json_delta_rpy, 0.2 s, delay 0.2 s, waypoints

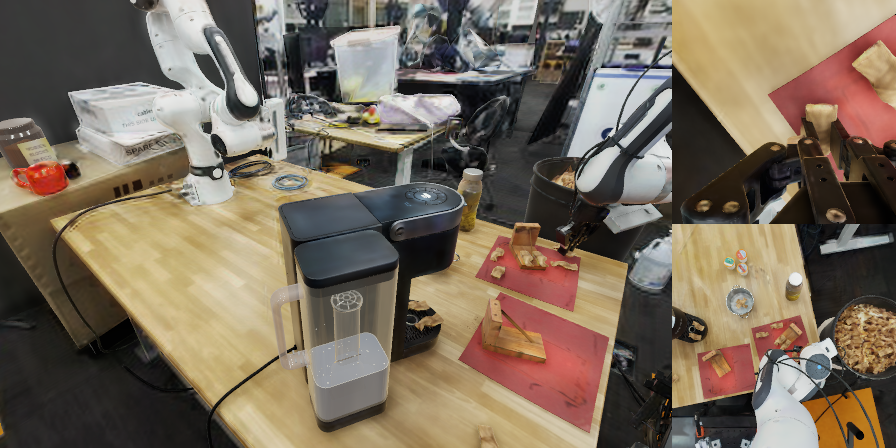R 475 -331 26, 14 -7 -99, 30 95 -3, 16. Camera 264 598 542, 69 -52 -50, -61 -79 -2

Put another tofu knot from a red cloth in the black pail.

{"arm": {"position": {"x": 0.0, "y": 0.0, "z": 120.0}, "rotation": {"roll": 1.0, "pitch": 0.9, "yaw": -10.9}, "grip": 0.00}}
